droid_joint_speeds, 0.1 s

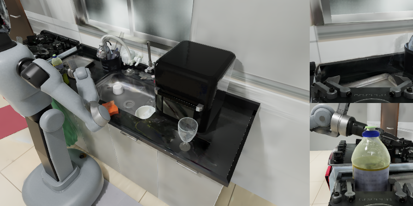R joints -48 52 -19 123 33 -21 -30, 288 147 258, 8 98 -17, 100 -8 0, 54. L joints 110 -62 -77 -135 -42 34 24, 418 342 294, 93 -26 -27, -27 -96 -2, 102. Camera -348 -1084 989, 62 41 -67, 54 -84 -1

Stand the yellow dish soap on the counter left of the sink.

[-0.01, 0.00, -0.01, -0.01, -0.01, 0.01, 0.00, 0.87, 0.00, 0.00, 0.00, 0.00, 0.00, 0.00, 0.00, 0.00]
